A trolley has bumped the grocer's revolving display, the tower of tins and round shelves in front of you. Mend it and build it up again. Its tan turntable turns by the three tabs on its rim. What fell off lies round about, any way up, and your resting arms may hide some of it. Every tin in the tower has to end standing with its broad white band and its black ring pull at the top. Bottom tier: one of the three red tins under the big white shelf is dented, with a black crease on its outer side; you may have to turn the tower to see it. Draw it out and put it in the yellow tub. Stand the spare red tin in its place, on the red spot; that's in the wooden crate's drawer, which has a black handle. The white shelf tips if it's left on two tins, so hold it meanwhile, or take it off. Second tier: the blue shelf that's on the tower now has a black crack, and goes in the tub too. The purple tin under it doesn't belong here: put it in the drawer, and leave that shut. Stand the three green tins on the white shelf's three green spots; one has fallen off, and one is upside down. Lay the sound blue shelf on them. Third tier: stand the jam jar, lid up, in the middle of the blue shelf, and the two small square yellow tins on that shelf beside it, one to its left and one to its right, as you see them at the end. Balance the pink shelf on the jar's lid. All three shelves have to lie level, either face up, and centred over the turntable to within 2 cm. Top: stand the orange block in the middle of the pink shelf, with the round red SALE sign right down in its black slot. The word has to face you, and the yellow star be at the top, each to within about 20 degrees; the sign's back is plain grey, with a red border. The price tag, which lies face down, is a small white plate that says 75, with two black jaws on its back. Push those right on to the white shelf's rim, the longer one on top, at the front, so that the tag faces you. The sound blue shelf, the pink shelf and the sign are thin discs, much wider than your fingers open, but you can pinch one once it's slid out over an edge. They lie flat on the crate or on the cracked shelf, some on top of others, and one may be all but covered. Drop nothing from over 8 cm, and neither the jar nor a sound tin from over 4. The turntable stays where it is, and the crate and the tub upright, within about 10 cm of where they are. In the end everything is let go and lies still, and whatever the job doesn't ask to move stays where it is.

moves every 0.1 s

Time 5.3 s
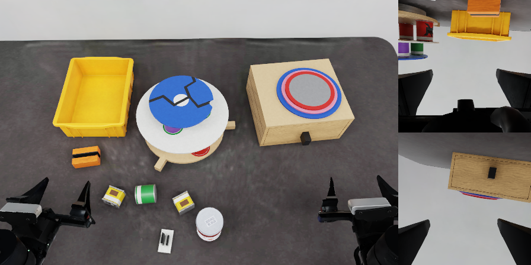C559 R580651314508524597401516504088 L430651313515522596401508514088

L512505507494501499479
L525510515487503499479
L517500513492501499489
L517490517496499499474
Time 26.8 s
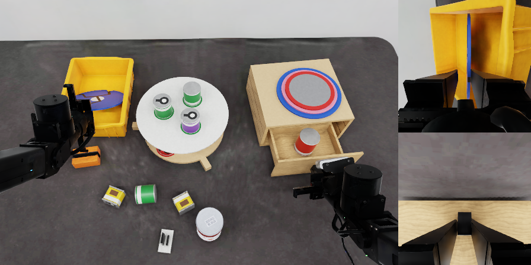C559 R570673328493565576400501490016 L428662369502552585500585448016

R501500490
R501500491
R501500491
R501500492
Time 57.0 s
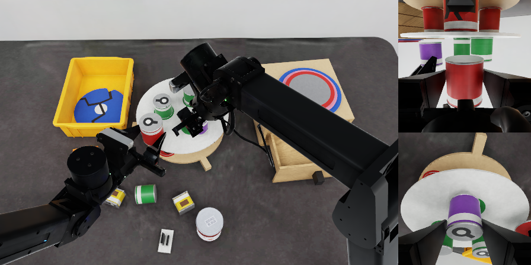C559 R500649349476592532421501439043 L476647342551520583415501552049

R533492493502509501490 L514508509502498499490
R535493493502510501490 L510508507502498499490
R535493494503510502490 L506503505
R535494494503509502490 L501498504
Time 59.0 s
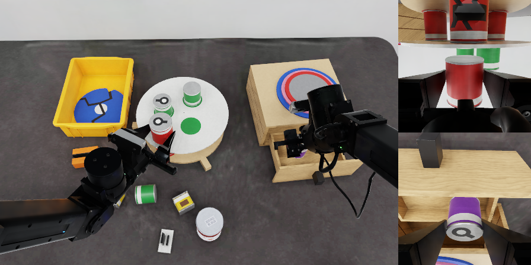C559 R560665341496592540401501489043 L479649344550518585414501551049

R507504509
R503503507
R500504505
R500505503
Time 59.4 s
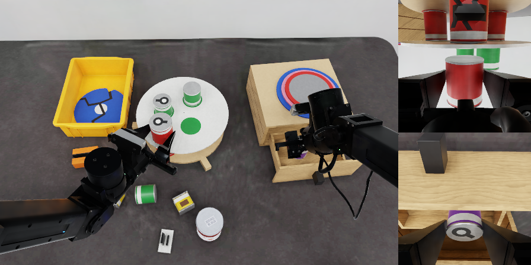C559 R562669343497592540401501489043 L479649344550518585414501551049

R500503503502500501490
R499501504
R499501504
R499501504
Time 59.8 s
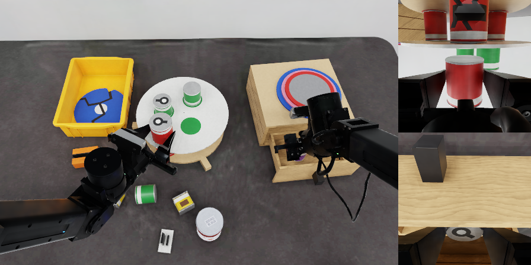C559 R562672343497592540401501490043 L479649344550518585414501551049

R499501503
R499498503
R499497502
R499497501501500501523
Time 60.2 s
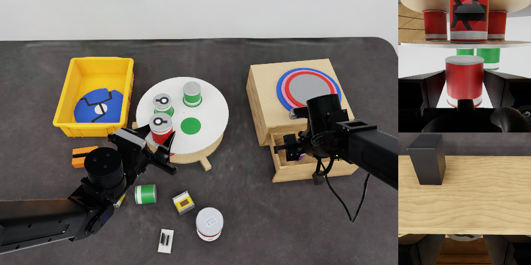C559 R562673343497591541401501490044 L479649344550518585414501551049

R499497501501500501522
R499497501501500501519
R500497501
R500497501
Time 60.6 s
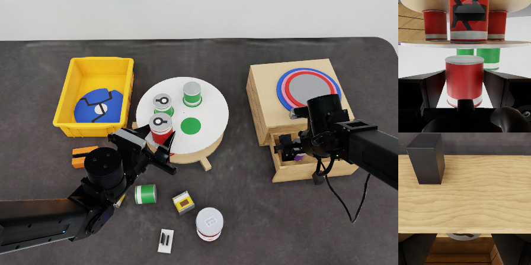C559 R561673343496591541401500490064 L479649344550518585414501551049

hold
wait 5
R500487497 L500502500
R500475494 L500505501
R497467488502500499492 L500506501500499499490
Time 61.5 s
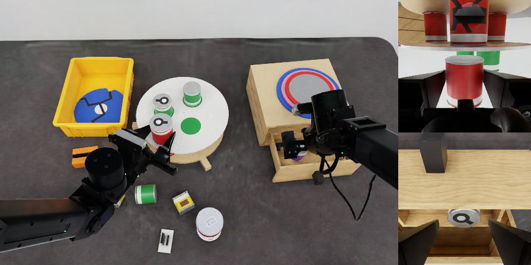C559 R561666342496590543401500490063 L479651344550519585414501551049

R495468482503500499492 L500505500
R497479485 L500503500
R497483481503501499484 L500504499501500498490
R494482475506500499485 L500506499
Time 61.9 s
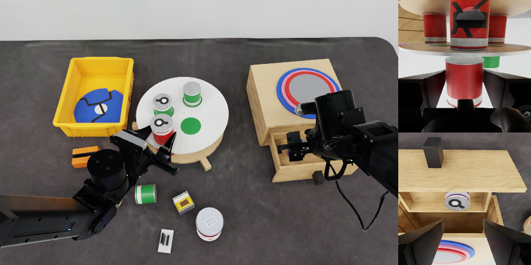C559 R559656336495587548401500489046 L480652345549517585413502550049

R495485481505500499492 L499505499
R498495483505501499487 L499502499
R499501479506501499487 L499502498
R501507477508501500484 L499503498
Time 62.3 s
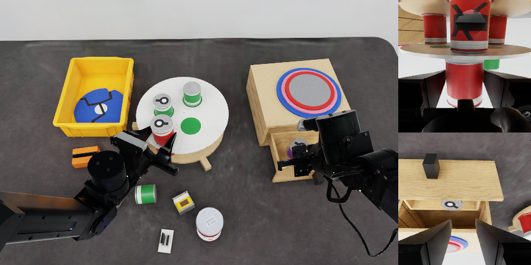C559 R557654327494583555401501488028 L480652345550516585413502550049

R503514479510502501490 L499502498
R505523480509502501495 L499502499
R505526483510501501500
R504516491507501500500
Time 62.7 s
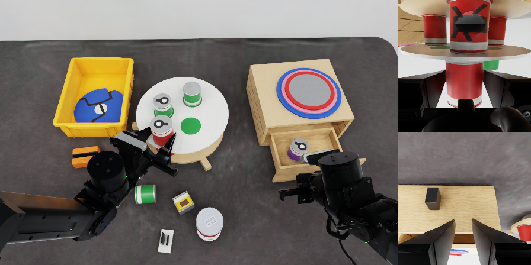C559 R559663319494578562401501489021 L479652345549517585413502550049

R502512503505501500500 L500501499500500500522
R500515510505501500500 L500501499500500500522
R500512517503501500500 L500501500500500500518
R499502525 L500505499
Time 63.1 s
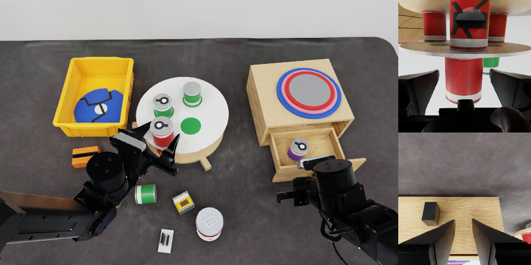C559 R559669320494577564400501490021 L479651345550515586413502550069

R497495531503500500500 L500505499
R496494531503499500500 L500504499
R496494531503499500500 L500503499
R496494532503499500500 L500502499
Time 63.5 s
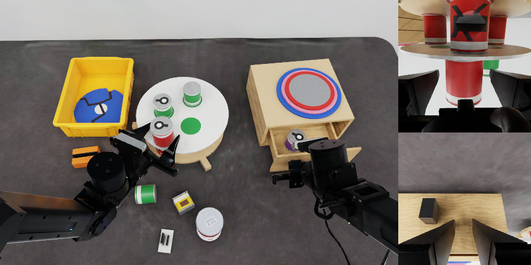C559 R558669332495577564400501490021 L479652345550516585413502550069

R496494532503499501500
R496494532503499501500
R496494530503499500500
R497494526504499500500
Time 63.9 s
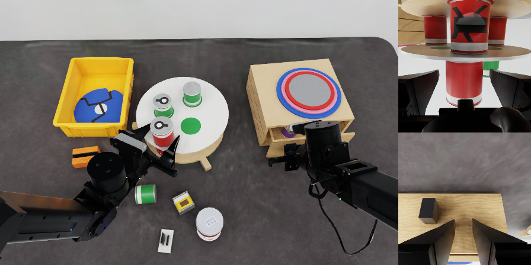C559 R557669341494577564400501490021 L479653344550516585413502550069

R497494522503500500500
R498494516503500500500
R498494513
R499496513
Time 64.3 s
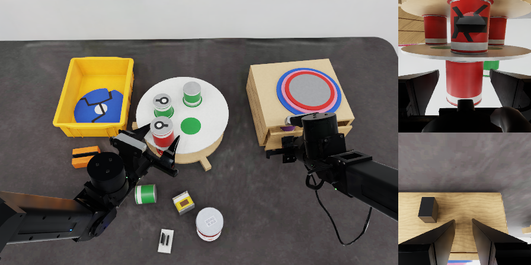C559 R556669345494576564400500490021 L479652344550516585413502550069

R499496514
R499496513
R499496512
R499496513
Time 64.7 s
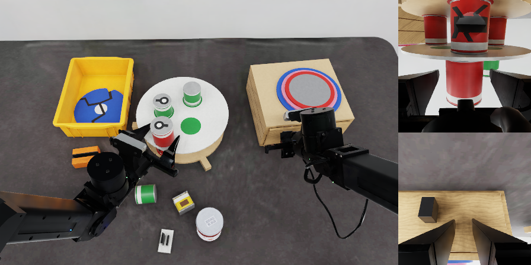C559 R556669349494576565400501490021 L479652344550516585413502550069

R499496511
R499496508
R499496506
R500496505
R500496505
R500496505
R499497505
R500497504
R500496504
R500496504
R499496504
R500496504
R500496504
R500496504
R500497504
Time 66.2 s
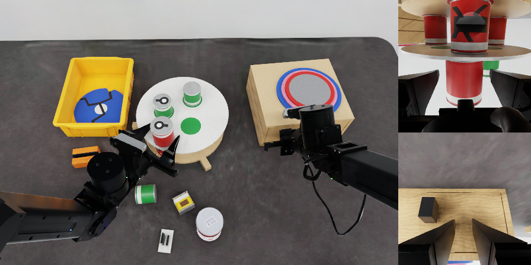C559 R556669350494576564401501490021 L479652344550516585413502550069

R500497504
R500493493502500501500 L496489492
R500490482502500502500 L491478484
R493491479503502509500 L489478481
R487503476500503515500 L488488481498500501500
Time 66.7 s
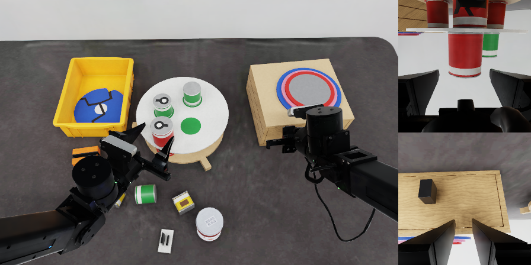C559 R554662349490568573401495491021 L476645338550515585414502550069

R483512476497502519500 L487505482496500502500
R481511479497502521500 L487516482496500503500
R482511482497501520500 L487528484496501503500
R483511484496501518500 L488530487497501503500
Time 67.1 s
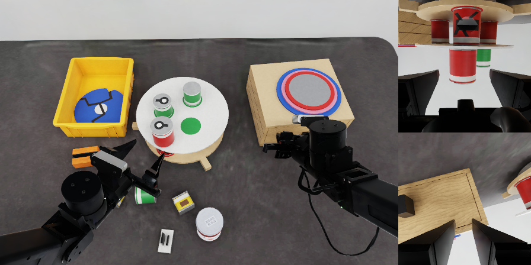C559 R548661346475560576405470492021 L471653331549523584413502550069

R487512485495500514500 L492524491
R485512485495500515500 L497520497500502502500
R483513484495499518500 L499520502499502502500
R481513484494498520500 L506522512498502503500
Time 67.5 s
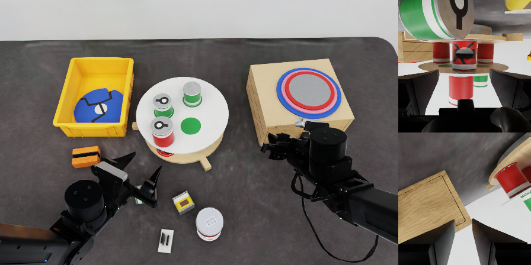C559 R542660345463551578414450491021 L469664330550529582414502551069

R481513484493498519500 L512521521497502503500
R486513486493498513500 L512511520499502502500
R485514486493497514500 L506503509
R483514485492497517500 L502500502
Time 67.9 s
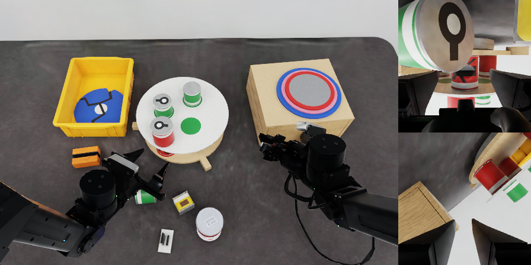C559 R536659344452541577426433489021 L472669335550532580415501552069

R479514483491495520500 L501498502
R479512484491494520500 L501498502
R479512484491493520500 L501498501
R478511485491493520500
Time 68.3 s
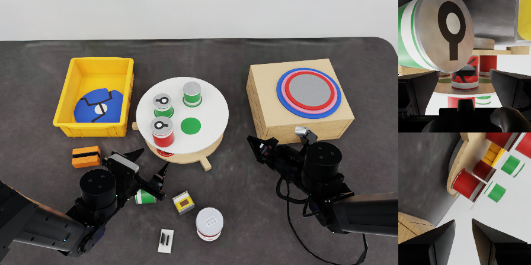C559 R529658342439530574444418487021 L473669335550532580415501553069

R478511485490492519500
R478510485489491519500
R478510484488489518500
R477509485488488517500
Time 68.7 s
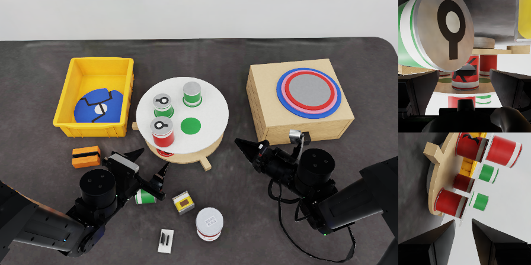C559 R521658340426516566468406488021 L473668336550532580415501553069

R478508487489488515500
R481510487489489512500
R485511488489491510500
R491512489490494505500
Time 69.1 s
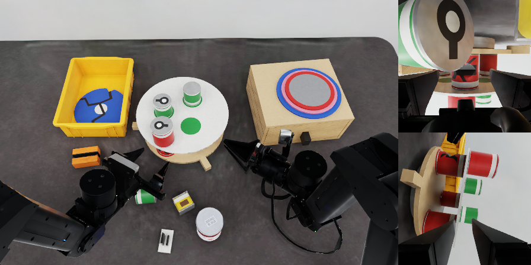C559 R514656338417504556488401489021 L473668336550532580415501553069

R493512490490495503500
R492513491490494502500
R491515491490493502500
R491515490490493502500
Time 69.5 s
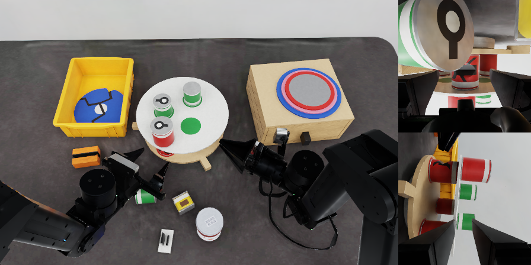C559 R511655338414499551496400492021 L473668336550532580415501553069

R491515490490494503500
R492514491490494502500
R495514492491496500500
R498513492492497499500
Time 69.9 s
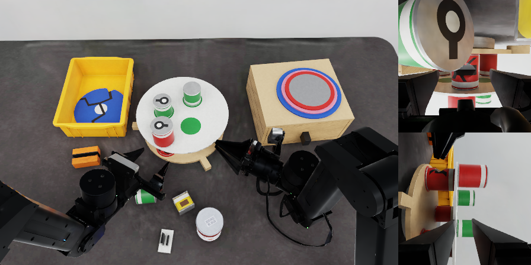C559 R509655337412496547501400494021 L473668336550532580415501553069

R499515493492498498500
R500514493493498498500
R500514493494498497500
R500513493494498497500
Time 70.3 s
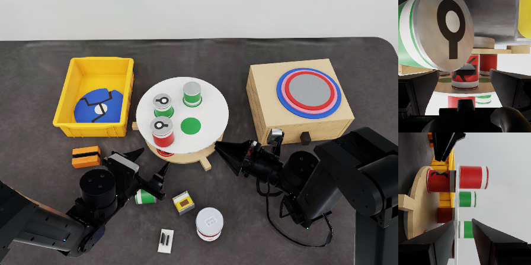C559 R509656336411497546501400496021 L473668336550532580415501553069

R500512495494499498500
R500509497496499498500
R500505498
R500504498
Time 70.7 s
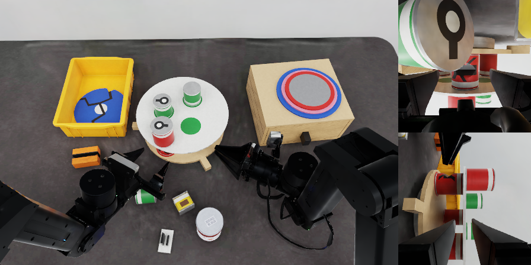C559 R509659335411501545499400501021 L473668336550532580415501553069

hold
hold
hold
R493498504499500501500
R486497508
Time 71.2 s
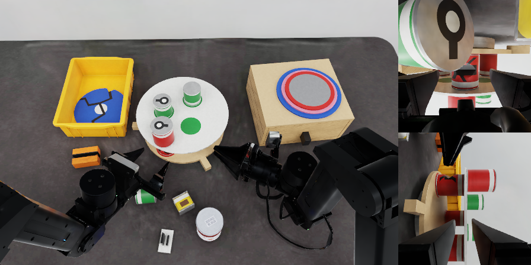C559 R507658335410501544499400501021 L473668336550532580415501553069

R489498507
R491500507
R490500508498502501500
R489499508498501501500
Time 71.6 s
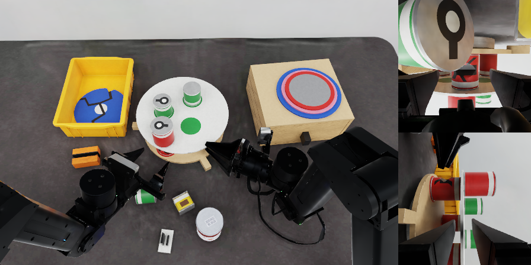C559 R503658337410501544500400501021 L473668336550532580415501553069

R494500506
R495501506
R494500506498501501500
R493500506
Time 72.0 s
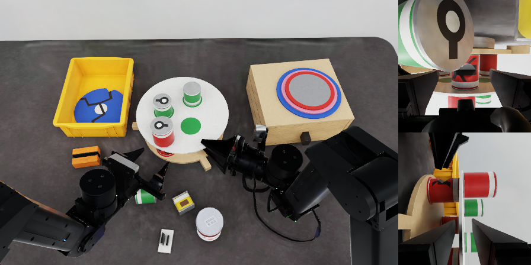C559 R500657339410501544501400502021 L473668336550532580415501553069

R493500506
R493501506
R495501505
R498501503498501501480
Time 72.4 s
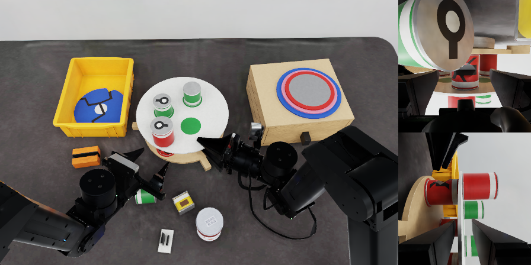C559 R498657340410501544501400503015 L473668336550532580415501553069

R500501503499501501480
R500500503500501501492
R500498502
R500497503
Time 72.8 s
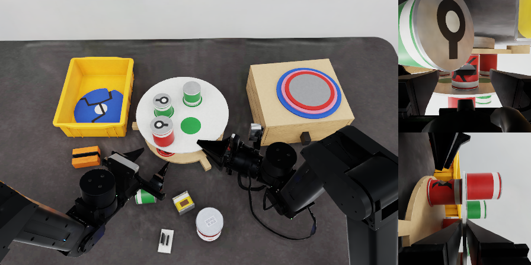C559 R498658340410501544500400504004 L473668336550532580415501553069

R500497503
R500498502
R500498501
R500498501
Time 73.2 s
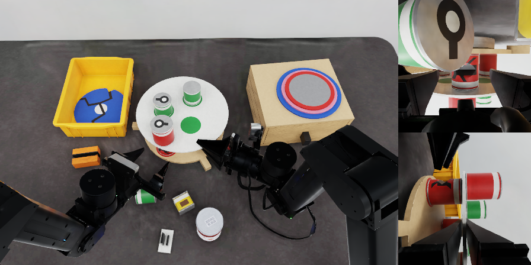C559 R498658340410501545501400504004 L473668336550532580415501553069

R500498501
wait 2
L504501508
L509502515
L510503517
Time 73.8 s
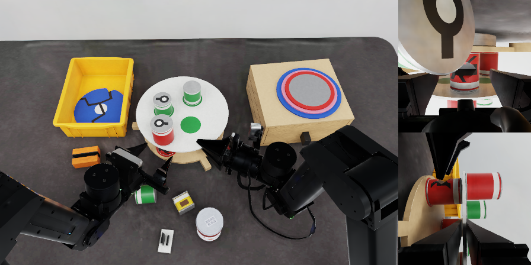C559 R498658340411501545501400504004 L474668339551530581415501553069

L508505513
L507505510
L504505505
L504504504
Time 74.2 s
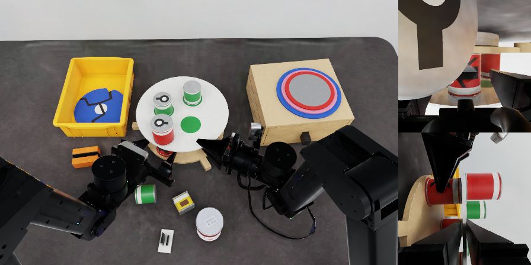C559 R498658340411501545501400504004 L477668344551530581415501553069

L504505505
L504505506
L504505505
L504504505
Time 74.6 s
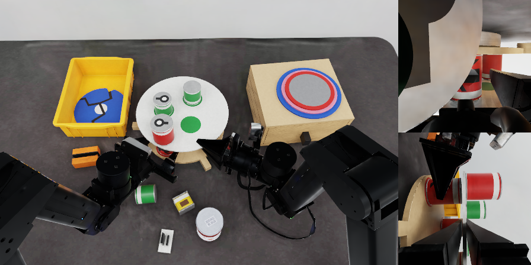C559 R498658340411501545501400504004 L479668346551530581415501553069

L503504504
L502504502498500501460
L501504500498500501460
L500504499499500501460
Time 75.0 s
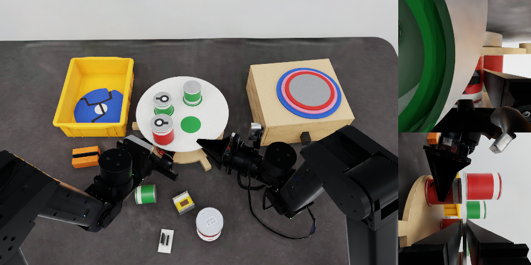C559 R498658340411501545501400504004 L479668347551531580415501553049

L500504499499500501460
L500504499499500501460
L500503499499500501460
L500503499
L500503499
L500503499
L499503499
L499503499
L500503499
L500503499
L499503499
L499503500
L500502499
L500502499
L500502499
hold
L499502500
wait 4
L497501494
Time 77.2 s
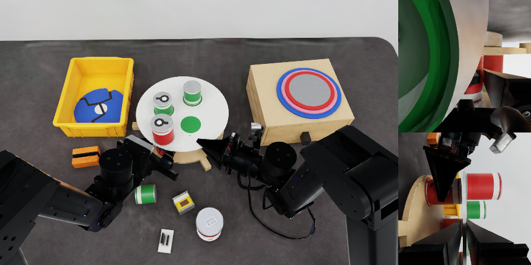C559 R498658340411501545501400504004 L479668347551531580415500553049

L494500489
L487500479
L482500473
L479498472
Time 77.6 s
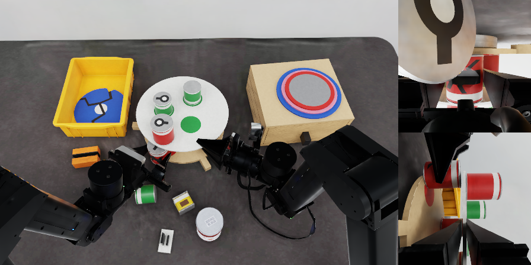C559 R498658340411501545501400504004 L475668340550532580415500553049

L479496474499499500490
L478487484498498502490
L477478494498498502490
L476454511501497501490
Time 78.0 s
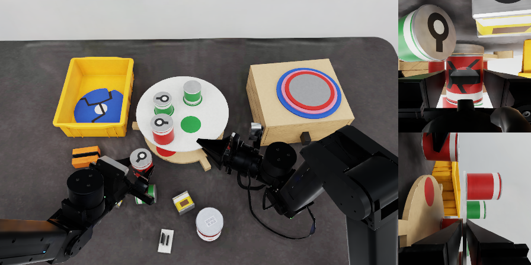C559 R498658340411501545501400504004 L464667332546542578414499551049

L474447518499497503490
L473448525498496504490
L474453527496496504490
L476462530496497503490
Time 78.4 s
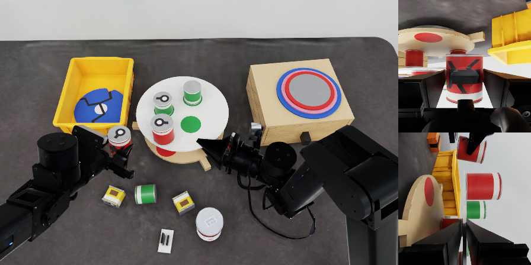C559 R498658340411501545501400504004 L454655339538552576411498546049

L479467532498497502490
L488475525
L489481528502499500490
L487483536502499499490
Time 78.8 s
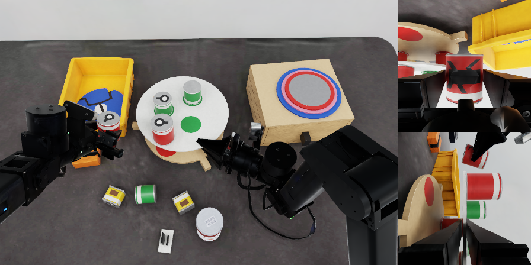C559 R498658340411501545501400504004 L446653348532563570410499543049

L487482536503498499490
L490487535504498499490
L491492538503498499490
L489495541503498500490
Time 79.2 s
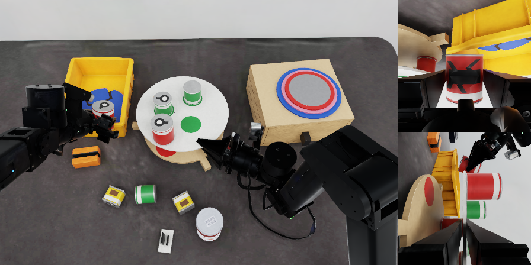C559 R498658340411501545501400504004 L441657358529569566408500540049

L489495541504498500490
L490497542504498500490
L490498542504498499490
L491501538504498499490
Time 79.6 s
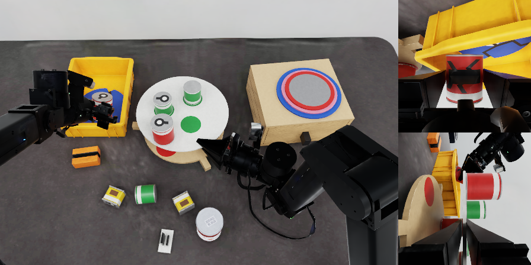C559 R498658340411501545501400504004 L437663368526573563407501537049

L493499534505498499490
L495495531506499499490
L496491529506499499490
L498491525507499499490
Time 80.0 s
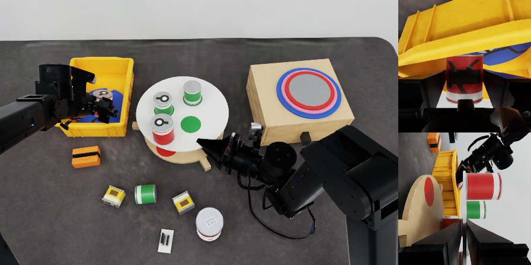C559 R498658340411501545501400504004 L435669375525576560407502536049

L501491521508500499490
L501490519509500499490
L502487520510500499490
L502486521510500499490
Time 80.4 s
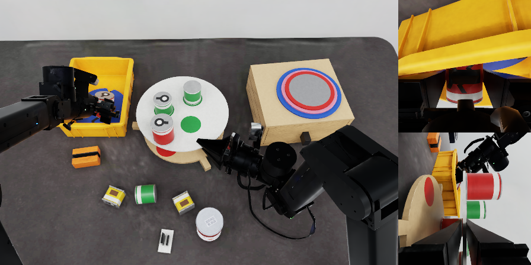C559 R498658340411501545501400504004 L435673377525577559407502536049

L502488519509500499490
L502490518509499499490
L501490516508499499490
L501489514507500499490
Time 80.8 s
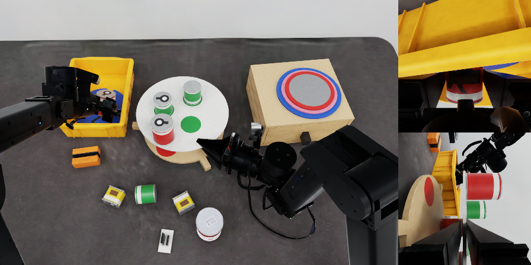C559 R498658340411501545501400504004 L435674379525575561407502535049

L500487512507500499490
L500487512507500499518
L501486512507500499518
L501487512507500499515
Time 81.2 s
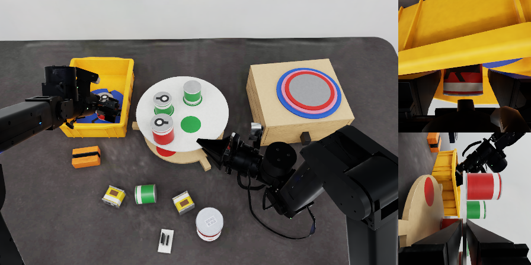C559 R498658340411501545501400504004 L435673379525575562407502536064

L501489509505500499500
L500492507504500499500
L500495504
L500497502
